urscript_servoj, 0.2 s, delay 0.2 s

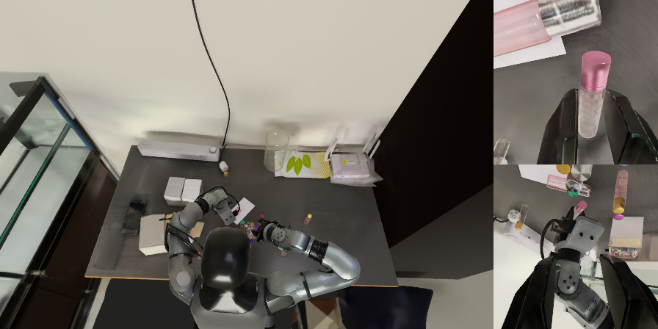R joints -89 -95 58 -51 -82 -42 10, 232 -61 201, 47 52 -72, -85 48 -21, 32. L joints -101 32 -115 39 -10 -11 -58, 351 98 37, 10 10 -99, -63 78 1, 18. Camera -114 -42 1103, 56 3 -83, 7 -100 1
servoj([-1.5564, -1.6515, 1.0180, -0.8852, -1.4258, -0.7297, 0.1782]) # right
rq_move(157) # right
servoj([-1.7706, 0.5567, -2.0019, 0.6725, -0.1794, -0.1931, -1.0159]) # left
rq_move(198) # left

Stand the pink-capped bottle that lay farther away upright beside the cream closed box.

rq_move(156) # right
servoj([-1.8592, 0.6177, -1.9787, 0.5838, -0.2188, -0.1797, -1.0826]) # left
rq_move(233) # left
